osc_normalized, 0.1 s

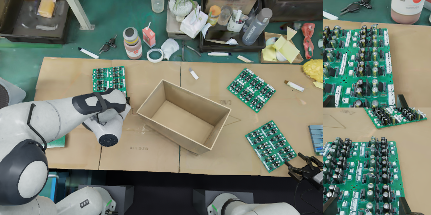R 242 -616 48, 70 41 -58, 51 -86 0, 77. L 510 250 73, 73 12 -68, 15 -99 -1, 78. Camera 164 7 1073, 28 1 -96, 4 -100 0

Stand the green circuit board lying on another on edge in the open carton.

[0.000, 0.000, 0.000, 0.000, 0.000, 0.000, -0.77, 0.002, -0.005, -0.014, 0.014, 0.002, 0.003, -0.78]
